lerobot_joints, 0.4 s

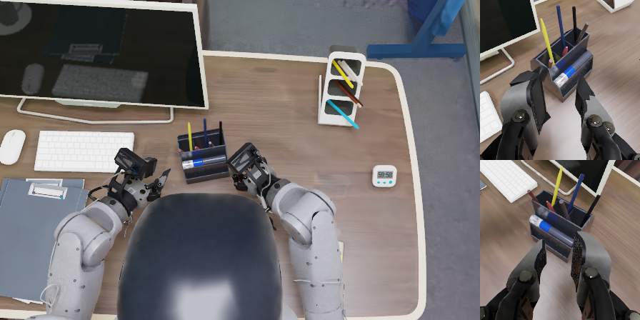R joints -83 -87 78 -121 -71 -30 57, 439 -22 253, 63 67 -39, 73 -68 2, 26. L joints 99 -76 -92 -131 65 -23 -45, 413 154 256, 78 -50 -38, -54 -84 0, 26. Camera 52 -50 1263, 36 1 -93, 3 -100 0
{"right_j1.pos": -82.8, "right_j2.pos": -87.0, "right_j3.pos": 78.2, "right_j4.pos": -120.9, "right_j5.pos": -71.0, "right_j6.pos": -29.6, "right_j7.pos": 56.7, "right_grip.pos": 22, "left_j1.pos": 99.3, "left_j2.pos": -75.9, "left_j3.pos": -91.5, "left_j4.pos": -130.7, "left_j5.pos": 64.5, "left_j6.pos": -22.8, "left_j7.pos": -44.7, "left_grip.pos": 21}

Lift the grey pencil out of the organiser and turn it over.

{"right_j1.pos": -73.4, "right_j2.pos": -90.2, "right_j3.pos": 67.9, "right_j4.pos": -110.2, "right_j5.pos": -86.3, "right_j6.pos": -25.4, "right_j7.pos": 58.8, "right_grip.pos": 21, "left_j1.pos": 99.3, "left_j2.pos": -75.9, "left_j3.pos": -91.5, "left_j4.pos": -130.7, "left_j5.pos": 64.6, "left_j6.pos": -22.8, "left_j7.pos": -44.7, "left_grip.pos": 21}
